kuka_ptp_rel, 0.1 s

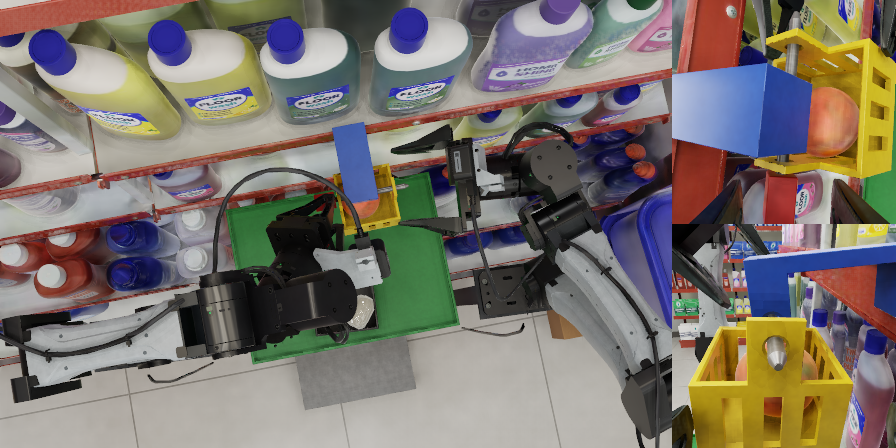R joints 20 44 23 23 -68 1, 151 -88 273, 3 100 2, 100 -3 1, 92. L joints -87 75 89 -65 -37 18, 119 14 327, 63 -47 -62, -75 -16 -64, 43. Camera -4 23 1370, 11 -1 -99, -13 -99 0

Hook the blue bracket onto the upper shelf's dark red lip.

R: PTP_REL {A1 -1.82, A2 -2.09, A3 -0.19, A4 -1.86, A5 -0.77, A6 -0.04}
R: GRIP(93.4)
L: PTP_REL {A1 -1.40, A2 1.66, A3 2.14, A4 -1.38, A5 -3.29, A6 -5.77}
L: GRIP(48.8)
